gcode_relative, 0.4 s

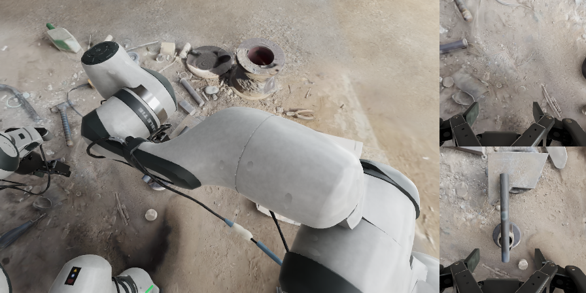R 452 210 287, -1 -1 -100, -57 -82 1, 89. L 370 569 200, 0 -1 -100, -1 -100 1, 88. Camera 150 3 893, 42 -1 -91, -1 -100 0

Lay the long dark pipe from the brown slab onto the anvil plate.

M2
